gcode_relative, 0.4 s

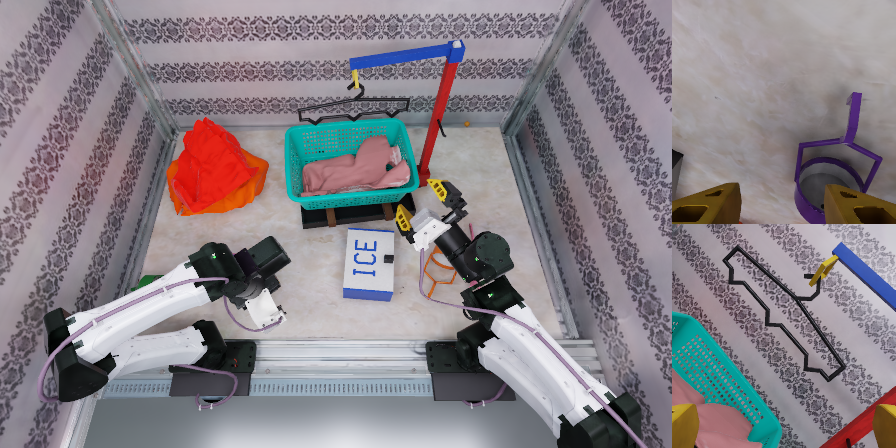R 257 -156 319, 83 54 15, 28 -63 72, 75. L 125 179 148, 26 -4 -97, -53 83 -17, 36. Camera -164 -4 945, 50 2 -87, 0 -100 -2

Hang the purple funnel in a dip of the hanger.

T1 G91 G1 X0.3 Y0.0 Z-1.1 A0.0 B0.3 C0.0 S75.2
T2 G91 G1 X-2.3 Y10.0 Z-1.5 A3.3 B0.5 C-1.6 S34.3
